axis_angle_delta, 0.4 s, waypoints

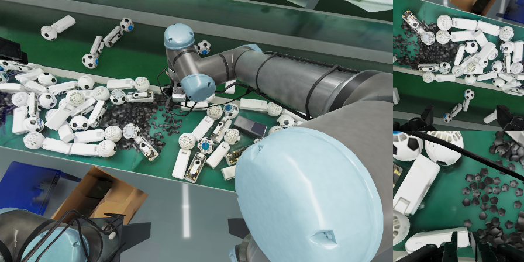R 483 11 78, 0 0 -100, 14 99 0, 23. L 373 361 434, 48 0 -88, -1 100 -1, 88. Camera 69 -2 760, 39 -5 -92, -5 -100 3

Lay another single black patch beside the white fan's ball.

right position: -1.0 1.3 -6.4; rotation: 0.00 0.02 1.00 2.0; gripper: 2.3
